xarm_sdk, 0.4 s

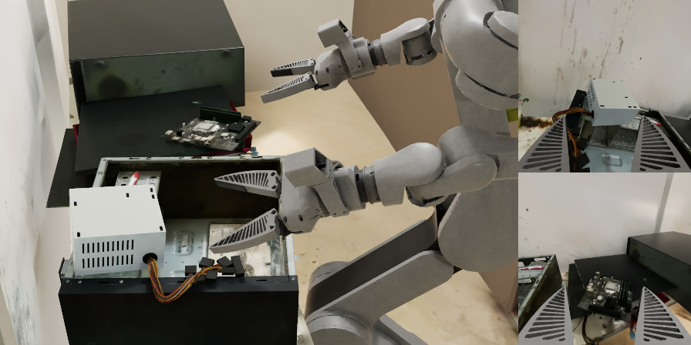R 211 -264 252, 92 -2 -39, -3 -100 -1, 119. L 224 256 277, 94 -1 -34, 11 -94 33, 119. Base. Camera 21 1145 978, 13 -82 -56, -99 -15 0
right.set_servo_cartesian([210.7, -263.9, 252.4, -178.7, -67.0, -2.7])
right.set_gripper_position(840)
left.set_servo_cartesian([224.1, 255.7, 277.4, 136.2, -61.7, 46.9])
left.set_gripper_position(843)
base.move(0.0, 0.0, 0.0)

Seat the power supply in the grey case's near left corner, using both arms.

right.set_servo_cartesian([210.8, -263.9, 252.7, -178.7, -67.0, -2.6])
right.set_gripper_position(844)
left.set_servo_cartesian([224.1, 255.6, 277.6, 136.2, -61.8, 46.9])
base.move(16.2, -5.4, -0.2)
